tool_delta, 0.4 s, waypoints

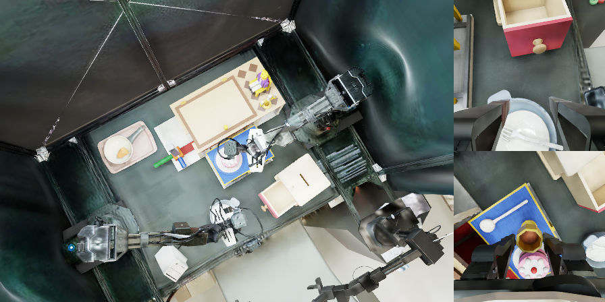R 109 1295 165, -3 100 -2, -2 -2 -100, 40. L 41 1325 -64, 56 79 25, 40 0 -92, 41. Camera 1459, 0 99 14, 100 0 0

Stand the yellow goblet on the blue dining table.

R504498515502504500489 L500500500500500500501
